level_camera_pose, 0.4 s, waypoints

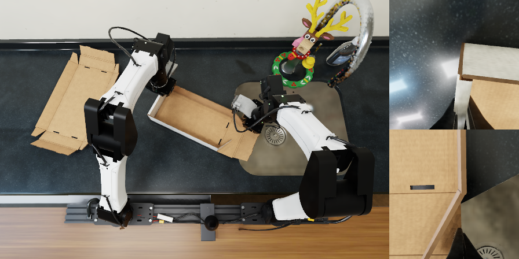R 179 743 237, -30 95 13, 43 2 90, 0. L -130 730 346, -4 100 -1, 90 3 -44, 8. Camera 780, -1 96 26, 100 1 0
R545686309470595513543502590000 L468683336496600499590503456008

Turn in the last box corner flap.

R537684305470594515544500590000 L467683336495600498590504457000
